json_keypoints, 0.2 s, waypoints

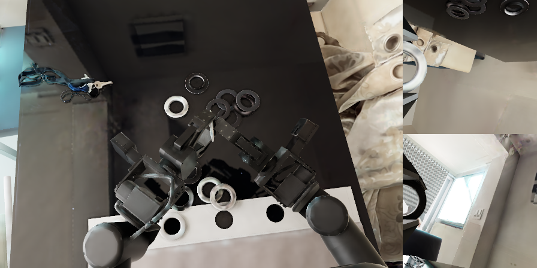R 393 -18 195, 63 71 32, 46 0 -89, 51. L 397 6 194, 69 -70 -15, 21 0 98, 65. Camera 152 52 843, 33 -4 -94, -12 -99 0
{"right": {"points": [317.2, -103.0, 156.7, 376.7, -18.1, 226.9, 409.1, -18.4, 163.6]}, "left": {"points": [314.1, 90.7, 211.7, 406.2, 6.0, 235.1, 388.4, 6.3, 152.1]}}

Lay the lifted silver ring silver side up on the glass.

{"right": {"points": [316.8, -111.1, 155.8, 375.9, -26.3, 227.1, 409.6, -26.7, 161.2]}, "left": {"points": [315.3, 100.3, 211.5, 406.0, 15.5, 228.5, 390.9, 16.1, 157.8]}}
